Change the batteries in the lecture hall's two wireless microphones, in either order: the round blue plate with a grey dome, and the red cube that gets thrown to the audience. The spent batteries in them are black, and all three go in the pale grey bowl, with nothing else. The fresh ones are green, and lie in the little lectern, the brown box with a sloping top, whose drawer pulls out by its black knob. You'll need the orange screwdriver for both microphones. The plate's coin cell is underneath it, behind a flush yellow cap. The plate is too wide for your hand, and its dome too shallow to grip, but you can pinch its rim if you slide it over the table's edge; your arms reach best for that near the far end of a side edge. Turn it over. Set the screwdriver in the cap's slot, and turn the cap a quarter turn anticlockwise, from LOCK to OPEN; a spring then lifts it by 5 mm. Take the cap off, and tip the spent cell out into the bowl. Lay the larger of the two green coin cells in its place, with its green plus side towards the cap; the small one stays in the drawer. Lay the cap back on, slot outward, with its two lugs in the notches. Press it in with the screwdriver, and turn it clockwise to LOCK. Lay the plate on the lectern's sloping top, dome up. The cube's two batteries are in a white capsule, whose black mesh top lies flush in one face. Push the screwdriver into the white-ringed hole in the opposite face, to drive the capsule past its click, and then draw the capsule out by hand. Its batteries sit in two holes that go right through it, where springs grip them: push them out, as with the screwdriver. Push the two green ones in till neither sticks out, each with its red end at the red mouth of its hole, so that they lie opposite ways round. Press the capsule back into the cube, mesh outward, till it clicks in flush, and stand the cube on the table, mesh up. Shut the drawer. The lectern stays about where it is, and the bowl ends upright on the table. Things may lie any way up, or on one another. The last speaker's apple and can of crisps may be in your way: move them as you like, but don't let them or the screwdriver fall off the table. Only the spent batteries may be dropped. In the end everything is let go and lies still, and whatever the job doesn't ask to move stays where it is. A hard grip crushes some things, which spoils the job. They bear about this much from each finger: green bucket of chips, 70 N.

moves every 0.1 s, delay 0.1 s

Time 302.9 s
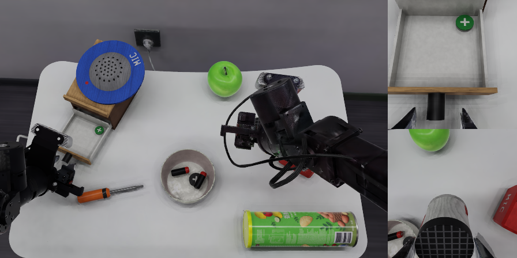C564 R534676337490586550599516493048 L438712335527573563591501460035

R533505498479512499490 L509500523
R532504497479512499490 L512499529
R532503497479512499490 L514499534
R521503494485507499490 L508499523
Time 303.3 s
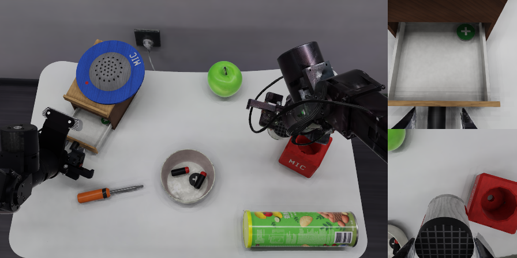C564 R546676340497595531596512474048 L442712345527572563591501460035

R520503493485506499490 L507499520
R520502494484507499490 L509500522
R522502495486507499490 L509499522
R518505493486506499490 L507499516
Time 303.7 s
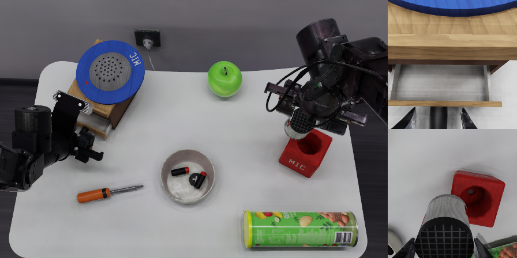C564 R554675342500598518593506463048 L445712353527573563592501460035

R514507493487505500490 L505499512
R513508493488505500490 L504499511
R511506492490504500490 L503499509
R507504492492502500490 L502499507
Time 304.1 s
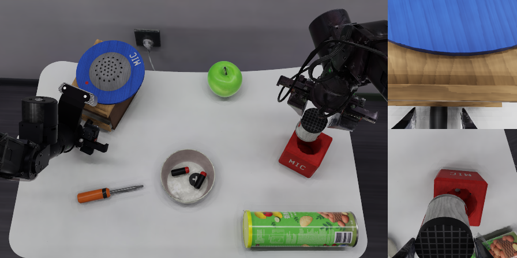C564 R559677343502600507590502456048 L447712357527573563592501460035

R504505492494501500490 L501499506
R502508492494501500490 L501499505
R502510492495501500490 L501499505
R502511492495501500490 L502499506
